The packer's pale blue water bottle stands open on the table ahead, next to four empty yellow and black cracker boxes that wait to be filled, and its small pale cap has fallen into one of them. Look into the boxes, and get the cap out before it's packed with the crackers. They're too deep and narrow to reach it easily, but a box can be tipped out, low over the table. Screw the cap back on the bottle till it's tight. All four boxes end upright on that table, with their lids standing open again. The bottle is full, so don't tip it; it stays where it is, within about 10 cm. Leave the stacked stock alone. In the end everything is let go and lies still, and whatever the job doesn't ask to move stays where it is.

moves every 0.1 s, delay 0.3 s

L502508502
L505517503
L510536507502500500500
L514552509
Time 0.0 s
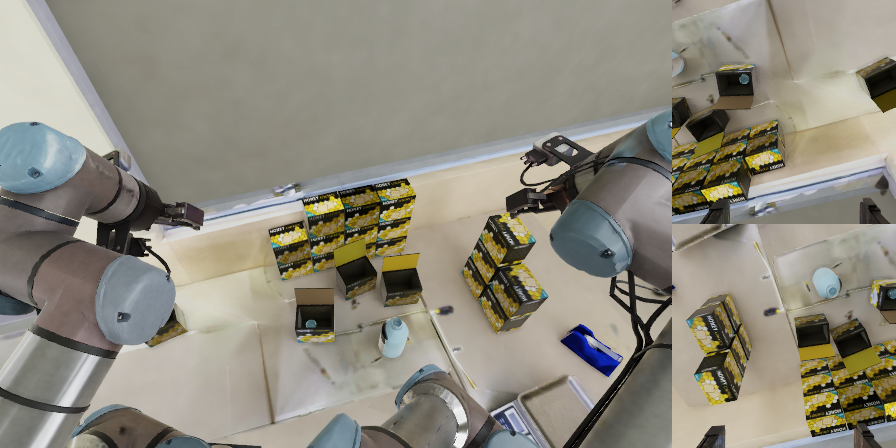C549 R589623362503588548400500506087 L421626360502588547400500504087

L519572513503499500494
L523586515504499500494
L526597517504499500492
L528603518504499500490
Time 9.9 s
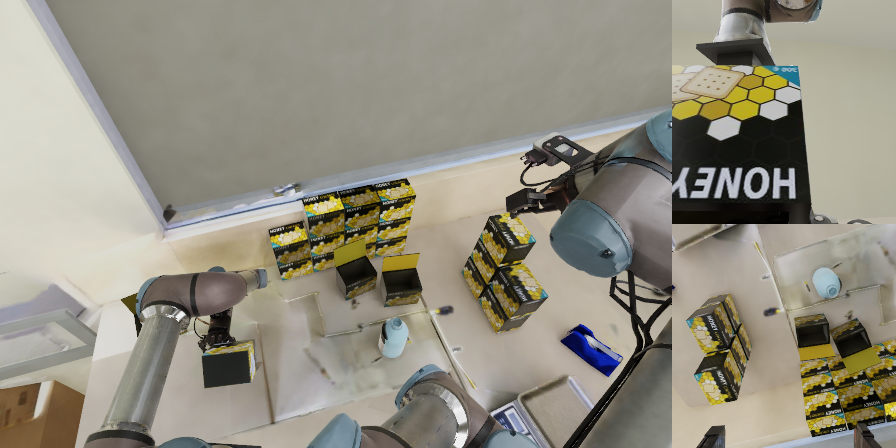C549 R589623362503588548400500506087 L392796353512483402401500488009

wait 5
L501501495504501500491
L501501490509501501491
L502501480518500502491
L503501471526500503491
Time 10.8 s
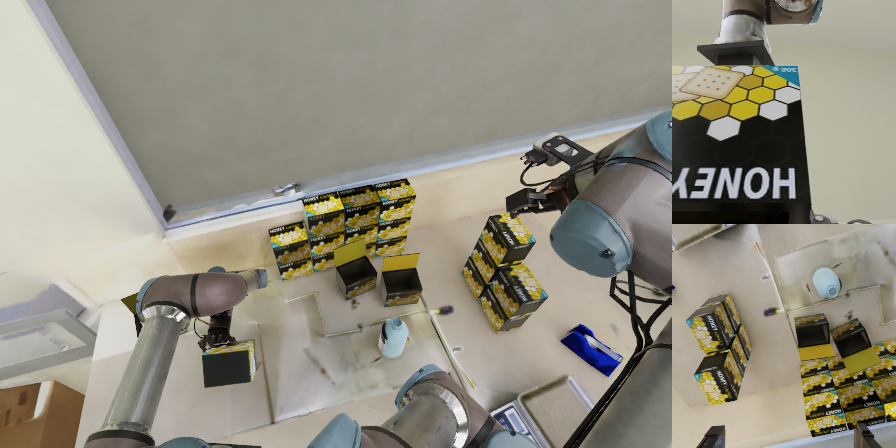C549 R589623362503588548400500506087 L392796353512483402401500488009

L505502460536500504491
L507503453544500504491
L516503465549500504491
L524502480553500504491
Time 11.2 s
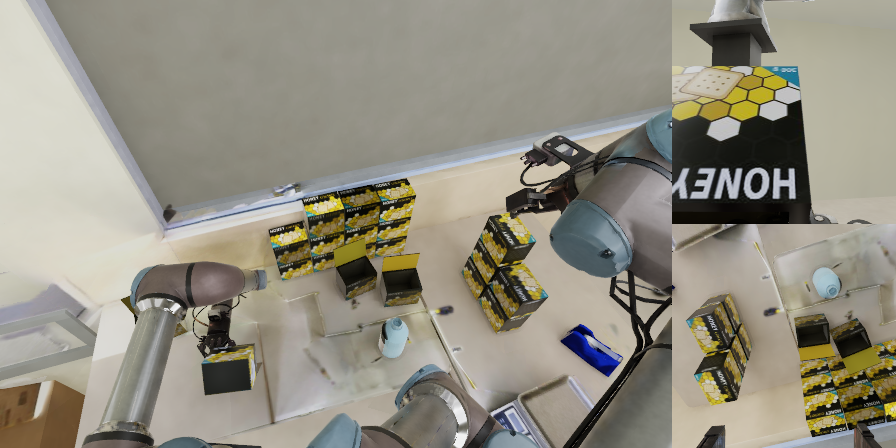C549 R589623362503588548400500506087 L393797349511495401401500489009

L537502508554501504491
L547502531555501503491
L555502549556502503491
L561501561556502502491
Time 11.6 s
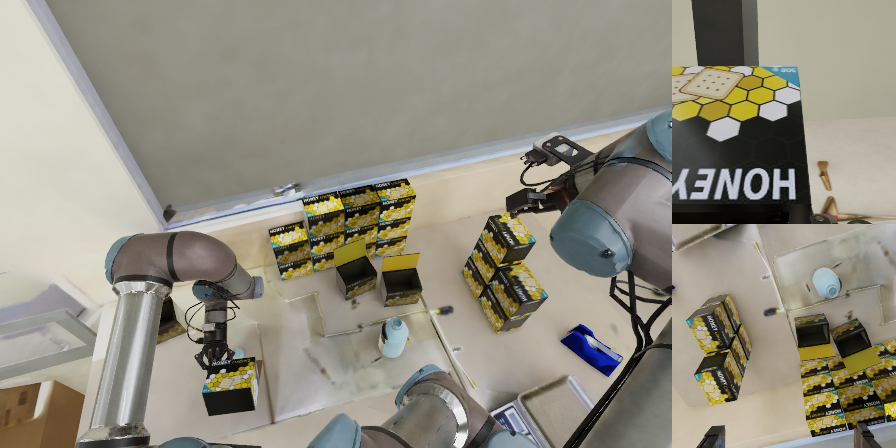C549 R589623362503588548400500506087 L396799340510533406401500489009

L563500567556502502491
L565499570556502502491
L566499571556502502491
L566498571556502502491
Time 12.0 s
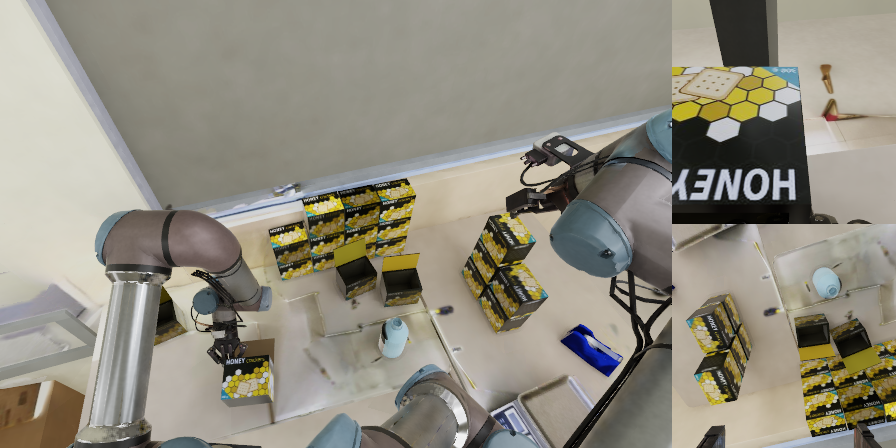C549 R589623362503588548400500506087 L408800349507572431400501491009

L566497571556502502491
L566496571556502501491
L566497569555502501491
L566496569555502501491
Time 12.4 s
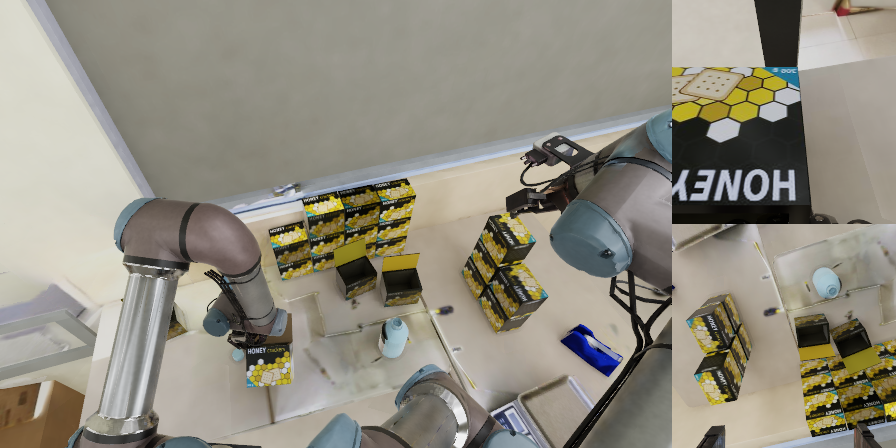C549 R589623362503588548400500506087 L423801366503596471400502494009

L566496568555502501491
L566495567555502501491
L559505560550502501491
L553514553545502501491
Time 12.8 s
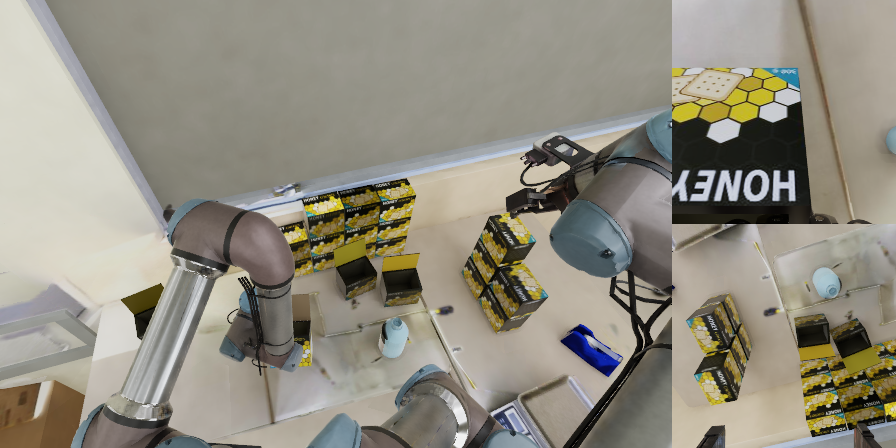C549 R589623362503588548400500506087 L439801384501599517400501497009

L538523537532501500491
L524529523521500500491
L513526512512500499491
L506522506506500500491
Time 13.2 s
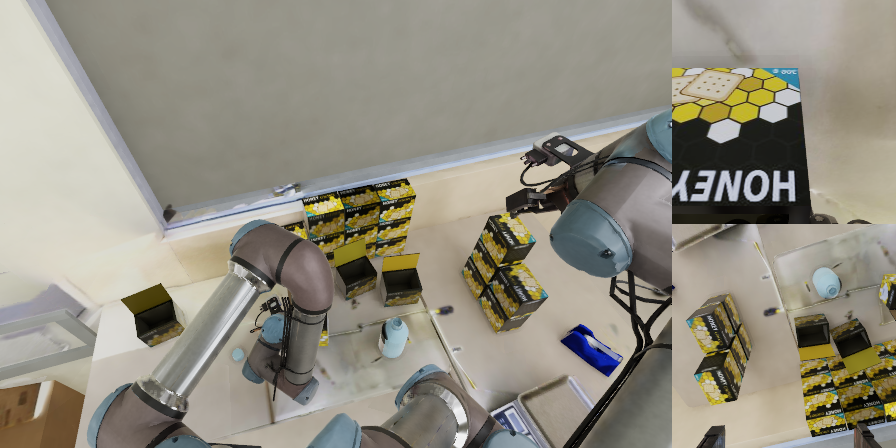C549 R589623362503588548400500506087 L452802398500585553400500500009

L503515503503500500535
L502510502501500500535
L501506501501500500535
L501503501500500500535
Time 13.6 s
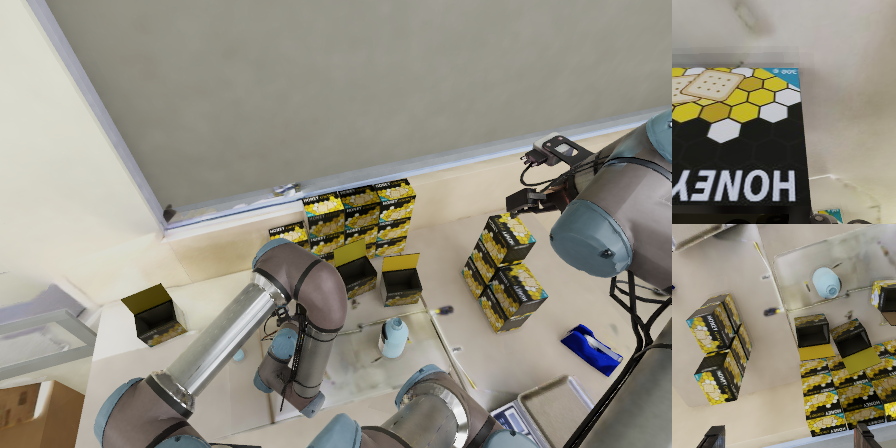C549 R589623362503588548400500506087 L457809403500575566400500500009

L501502501500500499529
L501501501500500499515
hold
hold
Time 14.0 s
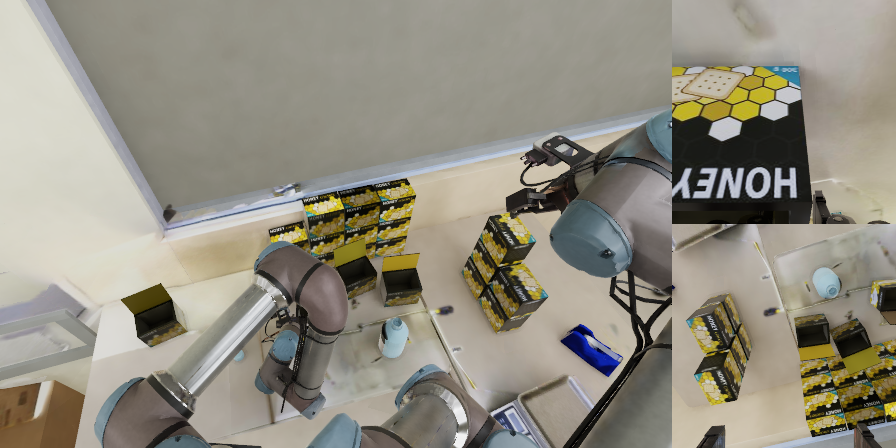C549 R589623362503588548400500506087 L458811403500574567400500500035

hold
hold
hold
L499493494
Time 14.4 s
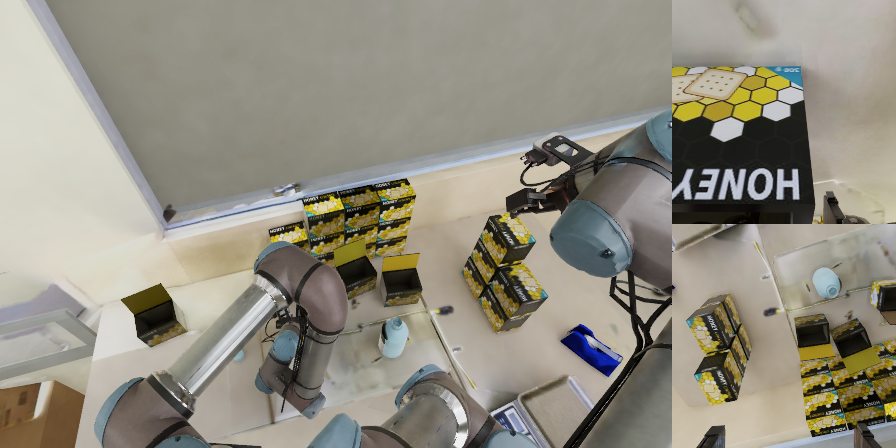C549 R589623362503588548400500506087 L458811403500574567400500500044

L499486488
L499471473
L500456462
L479463456492503502500
L457474453484505503500
L433496458475508504509
L415514464469510504509
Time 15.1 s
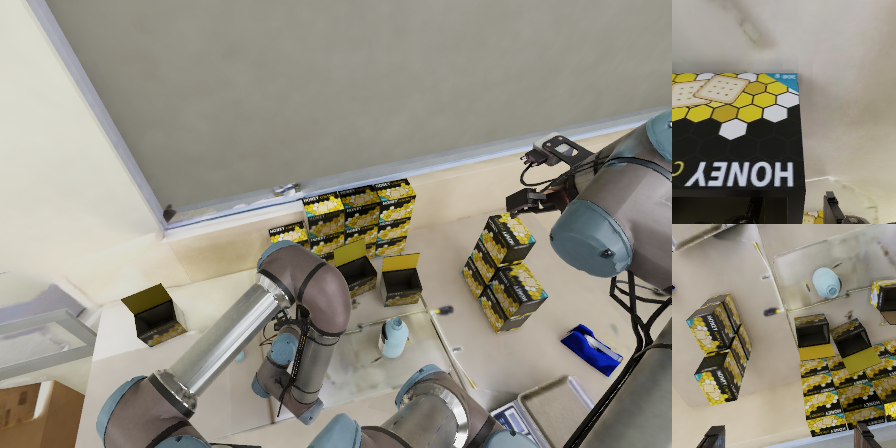C549 R589623362503588548400500506087 L457806398500575567400500500044

L405527468464511504514
L399534471462512504514
L397537472461512504514
L396538474461512503510
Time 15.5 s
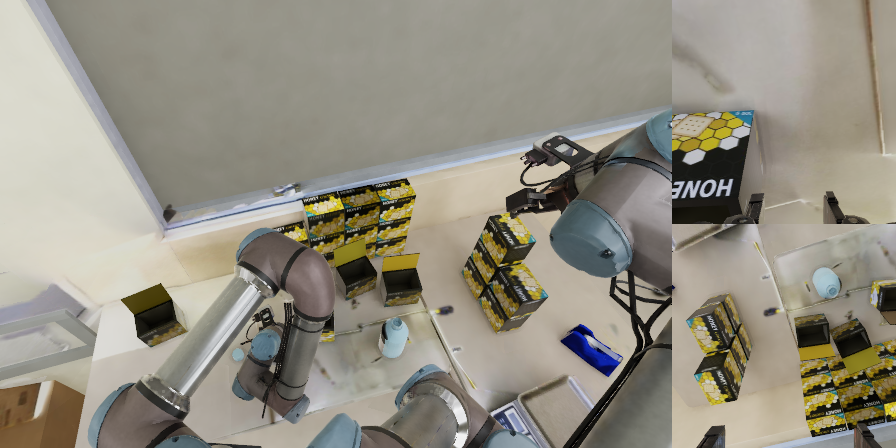C549 R589623362503588548400500506087 L444804388501585552400497506046

L409542480466511503510
L421545485471509502508
L445542492479507501505
L465537498487504500500
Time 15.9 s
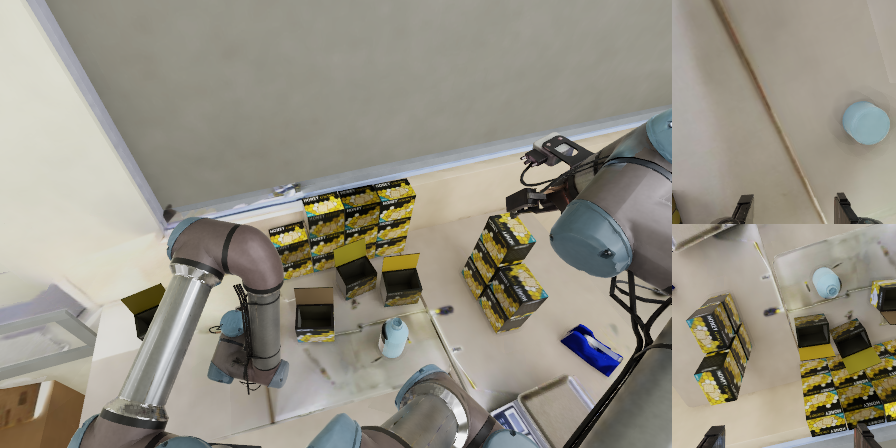C549 R589623362503588548400500506087 L419813381500598522401497516059

L481527499492503500500
L491518500496501500500
L496510500
L498505499
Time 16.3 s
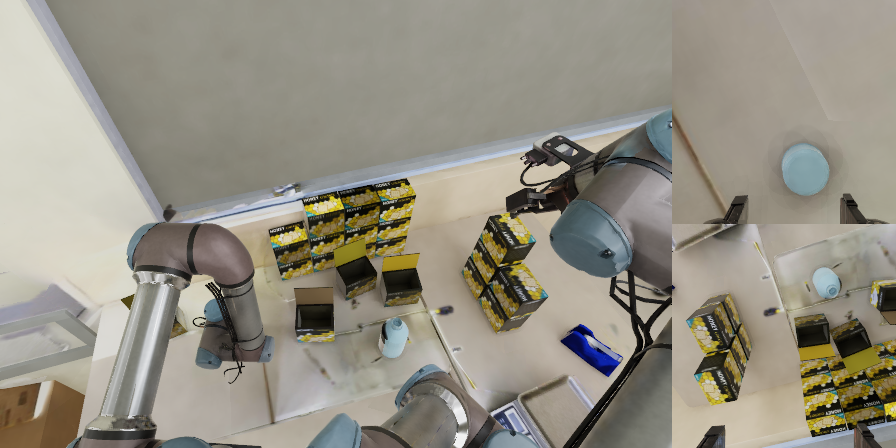C549 R589623362503588548400500506087 L404823379500600503403500523065

L499502499
hold
hold
hold
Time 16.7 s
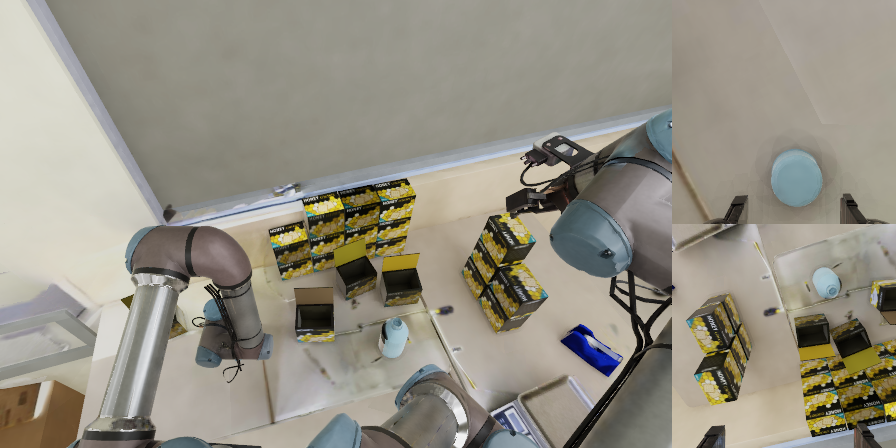C549 R589623362503588548400500506087 L402826379500600501403500523065

L498502495
L496505490
L496510489
L496514489
L497515492500500500496
L498514495
L499511498500500500460
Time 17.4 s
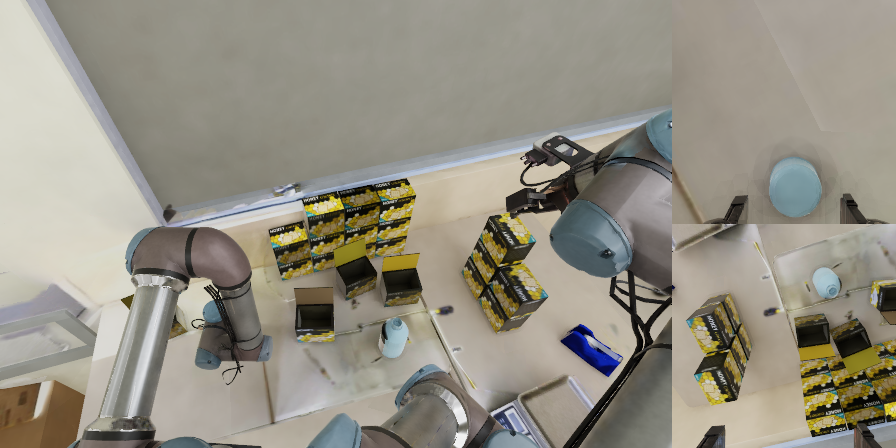C549 R589623362503588548400500506087 L401828377500600500403500523065

L500508499500500500460
L500504500500500500460
L500501501500500500460
L500500501500500500460
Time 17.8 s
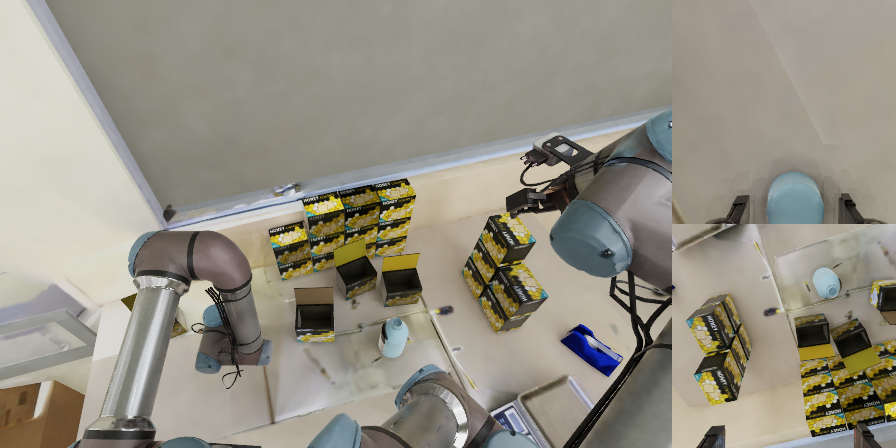C549 R589623362503588548400500506087 L401831376500600500403500523063

L500499501500500500460
L500499500500500500460
L500499501501500500460
L501490501
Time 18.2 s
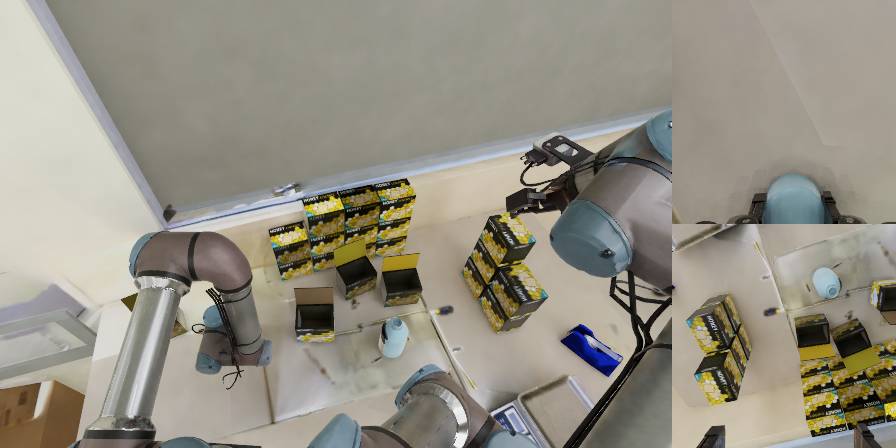C549 R589623362503588548400500506087 L401832376500600500403500523040

L501481501
L508463501
L515447502
L535436503
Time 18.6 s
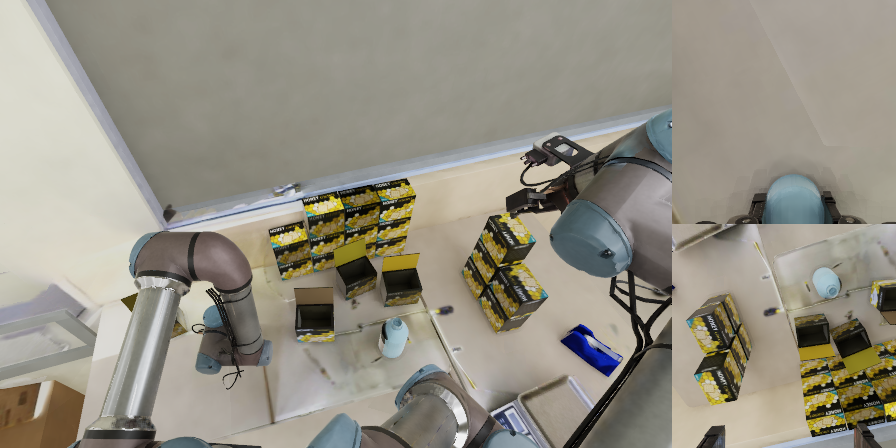C549 R589623362503588548400500506087 L401832376500600500403500523040

L552429504
L568428505
L579428506
L585429506
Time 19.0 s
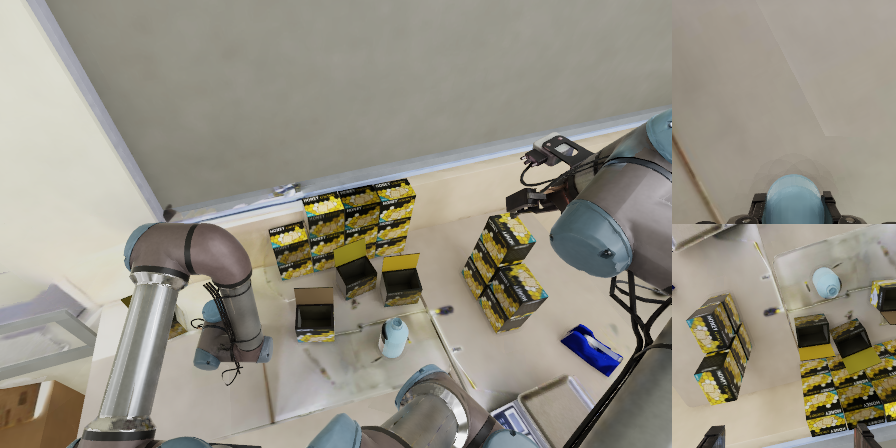C549 R589623362503588548400500506087 L404821376500600500403500523040

L588429506
L590429505
L591430505
L592430505
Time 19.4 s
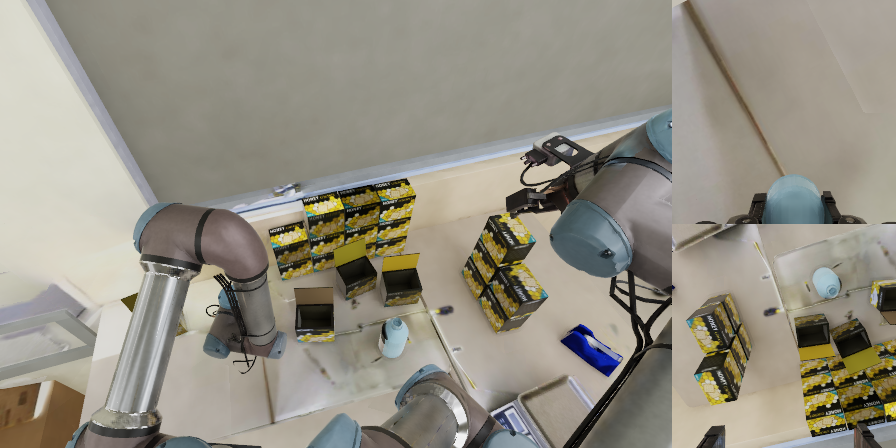C549 R589623362503588548400500506087 L422803378500600500403500523040

L592431505
L595436505
L597440505
L602449506
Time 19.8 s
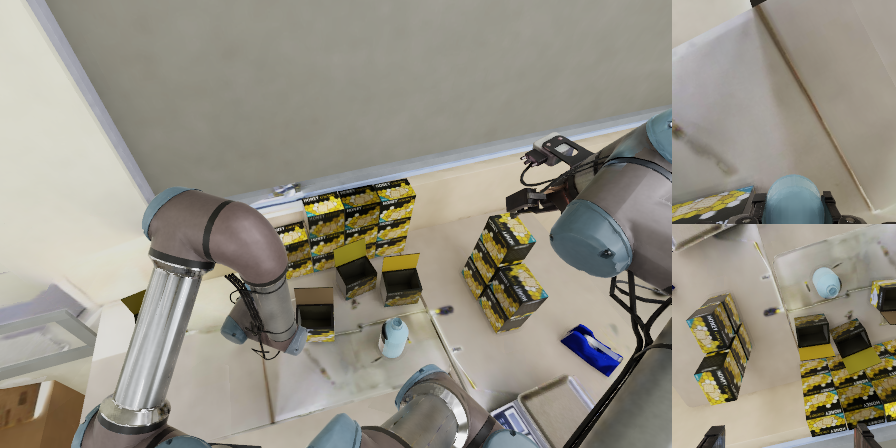C549 R589623362503588548400500506087 L444786380500600501403500523040

L606456507
L609467507
L612476507
L614488507
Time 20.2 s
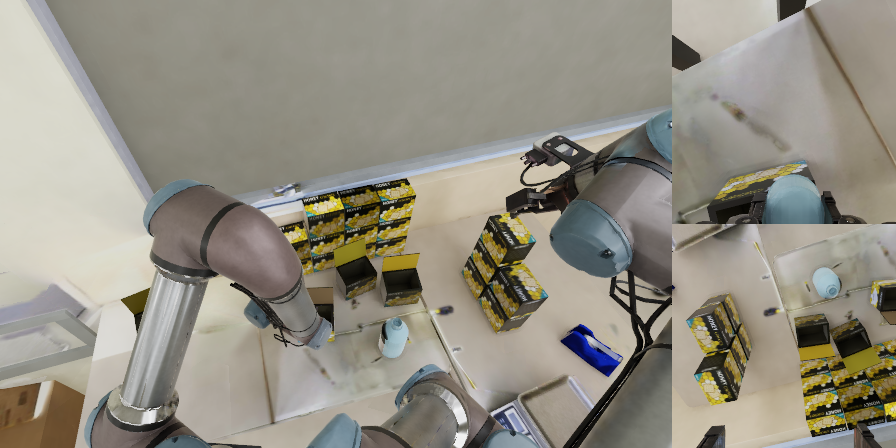C549 R589623362503588548400500506087 L467772382500600500403500523040

L615496508
L614505507
L614510507
L613513507
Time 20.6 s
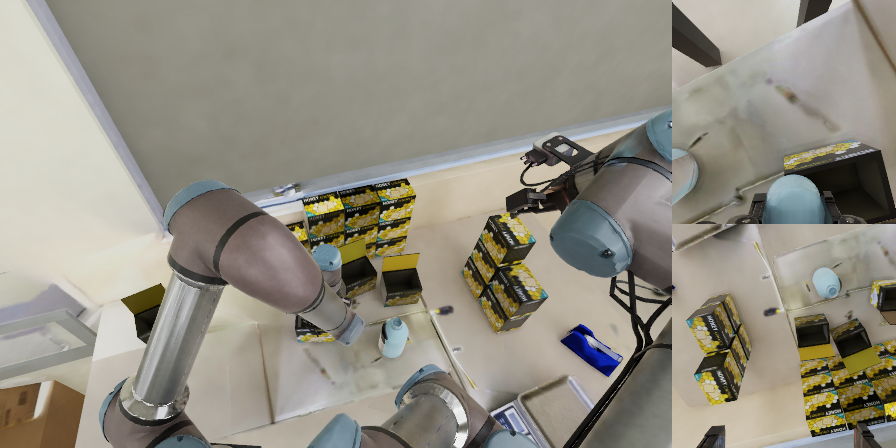C549 R589623362503588548400500506087 L493766384500600501403500523040

L613514507
L604514506
L595513505
L575511503
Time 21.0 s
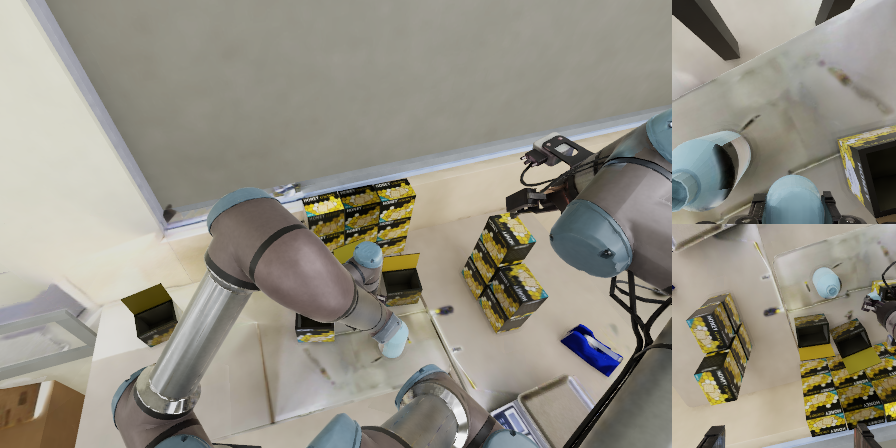C549 R589623362503588548400500506087 L520768387500600501403500523040

L558509502
L538506501
L523504500
L513503499
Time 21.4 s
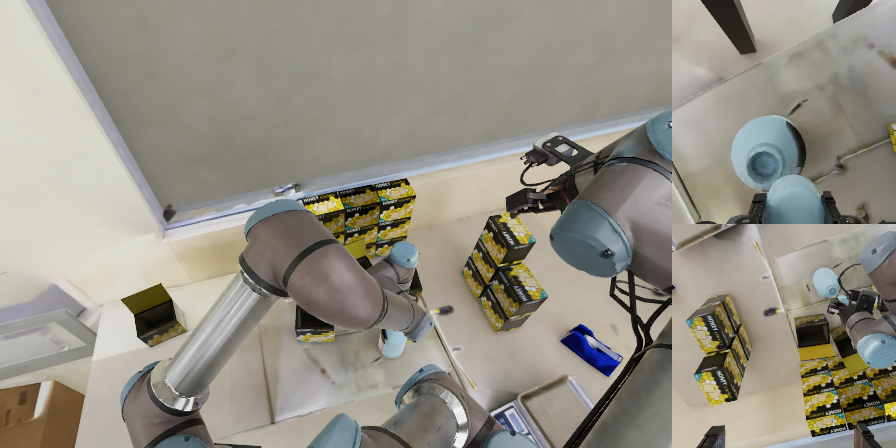C549 R589623362503588548400500506087 L543770389500600501403500523040

L506502499
L503502499
L502501499
hold
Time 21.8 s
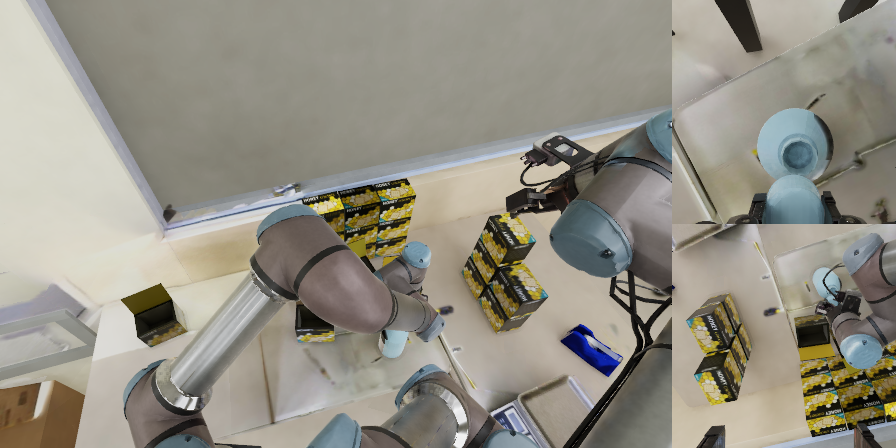C549 R589623362503588548400500506087 L550771389500600501403500523040

hold
hold
hold
hold
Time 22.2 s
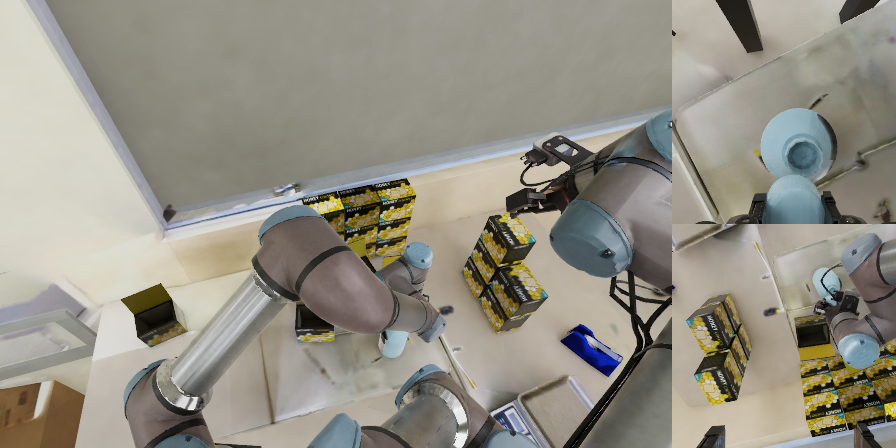C549 R589623362503588548400500506087 L551772389500600500403500523040

L494502493
L490505487
L488515482
L488523481
L491526485
L493528490
L495526494
L497522497
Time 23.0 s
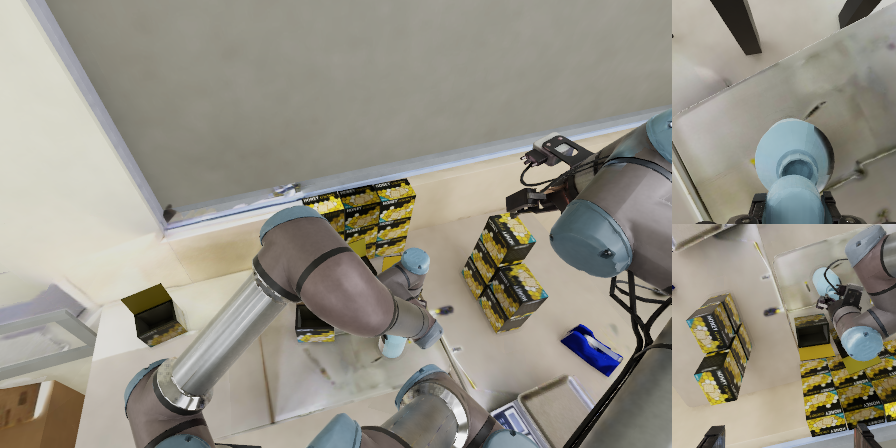C549 R589623362503588548400500506087 L548775385500600500403500523040

L499515498
L500510499
L501505500
L501502500
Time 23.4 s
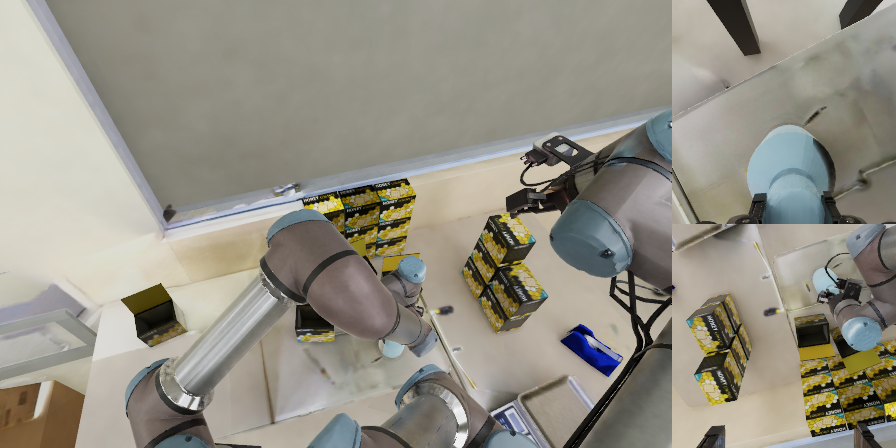C549 R589623362503588548400500506087 L547780383500600500403500523040

hold
hold
hold
hold
